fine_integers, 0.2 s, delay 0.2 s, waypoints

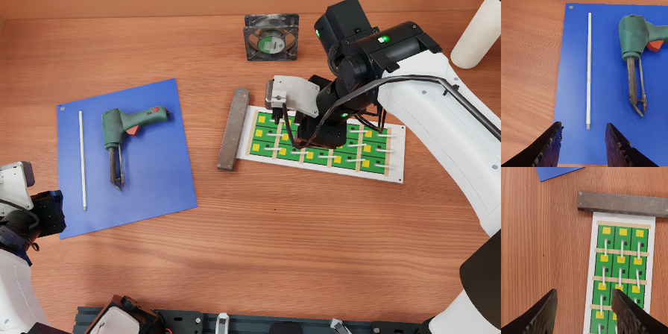R 330 -18 184, 3 46 -89, 100 -7 0, 45. L 217 440 128, 68 18 -71, 25 -97 0, 34. Camera 40 9 748, 37 9 -93, 5 -100 -8
33012,-1798,18407,-20254,-18910,-4929,4462,21673,44015,12754,-27963,-3620,-11455,3409

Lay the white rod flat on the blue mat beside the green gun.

done
